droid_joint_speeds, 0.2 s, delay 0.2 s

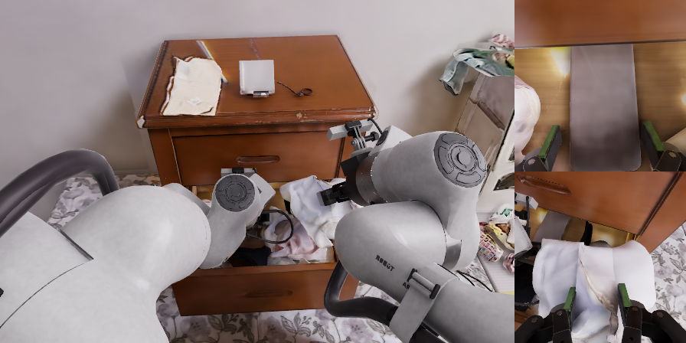R joints 14 -49 9 -162 16 152 -11, 403 -141 386, 58 25 -78, 41 -91 1, 45. L joints 55 -19 -88 -149 1 171 -40, 484 68 181, 49 4 -87, 8 -100 0, 86. Camera -127 -1 942, 73 3 -68, 2 -100 -1

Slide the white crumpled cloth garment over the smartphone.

[0.00, 0.00, 0.00, 0.00, 0.00, 0.00, 0.00, 0.94, -0.58, -0.03, 0.57, -0.02, -0.08, -0.17, 0.08, 0.00]
